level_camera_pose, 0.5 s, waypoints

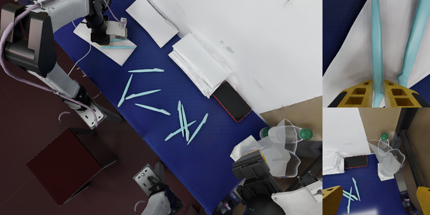R 224 409 -87, 60 70 38, 54 0 -84, 94. L -227 786 398, -1 100 -1, 4 -1 -100, 11. Camera 812, 0 99 14, 100 0 0
R556602228560570538554500416094 L443696349499600499504499400011

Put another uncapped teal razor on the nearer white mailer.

R556602228559571538554500416094 L443695349499600498504498400023
